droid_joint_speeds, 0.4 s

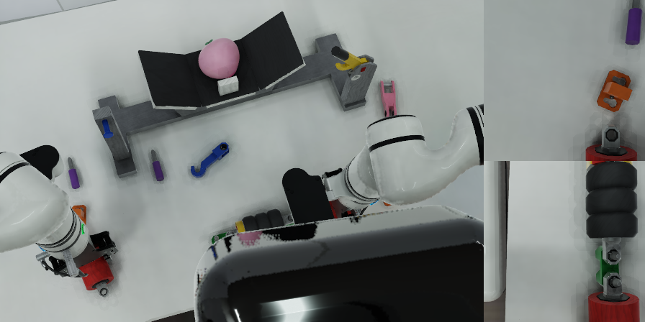R joints 46 95 -156 -99 -138 -71 -186, 256 -137 28, 15 2 -99, 99 6 15, 54. L joints -31 -86 137 91 126 73 -244, 259 242 27, 0 1 -100, 22 -98 -1, 42. Camera 16 71 922, 36 -9 -93, -24 -97 0

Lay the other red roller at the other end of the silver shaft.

[-0.05, -0.21, 0.19, -0.55, 0.02, -0.36, 0.49, 0.04, -0.19, 0.11, 0.01, 0.27, -0.15, 0.17, 0.24, 1.00]
